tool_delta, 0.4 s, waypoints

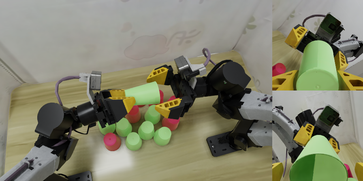R 50 468 189, -98 -12 -17, -20 29 94, 89. L -17 468 175, 94 -10 34, 14 -78 -61, 45. Camera 713, 0 92 38, 100 0 0

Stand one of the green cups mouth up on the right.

R500500500500500500459 L500500500500500500490
